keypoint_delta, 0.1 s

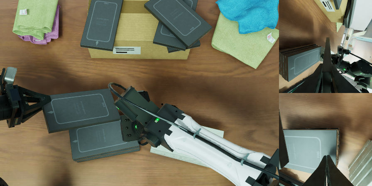R -21 807 196, -31 93 20, 94 27 19, 0. L -237 696 236, 81 48 34, 42 -87 24, 12. Camera 904, 0 94 35, 100 0 0

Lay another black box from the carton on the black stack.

R499515502505504498506503497 L503541457507498478518477489
